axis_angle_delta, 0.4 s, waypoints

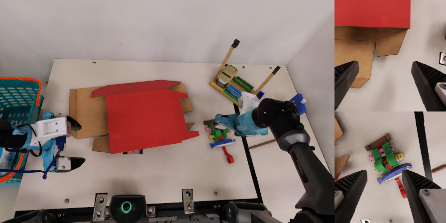R 262 -292 92, 23 6 -97, -23 -97 -12, 63. L 221 200 89, 16 -59 -79, -98 -19 -5, 92. Camera 2 -1 711, 47 -12 -88, -5 -99 10

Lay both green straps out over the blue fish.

right position: 1.8 0.3 -0.6; rotation: -0.25 0.08 0.96 28.4; gripper: 6.4
left position: 0.0 0.0 0.0; rotation: 0.46 -0.39 0.79 0.5; gripper: 9.2
